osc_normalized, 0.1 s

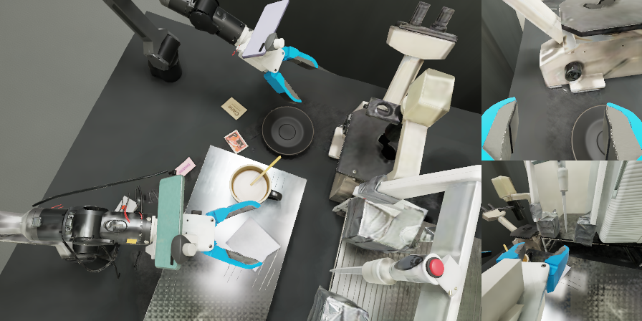R 387 -173 271, 92 23 -32, 20 -97 -14, 98. L 417 250 162, 87 -8 -48, -14 -99 -10, 92. Camera 372 -244 1014, -7 27 -96, 96 26 0

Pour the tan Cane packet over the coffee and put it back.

[-0.151, 0.083, -0.010, -0.018, 0.099, 0.085, 0.06, -0.145, -0.018, -0.077, 0.035, 0.130, -0.060, -0.03]
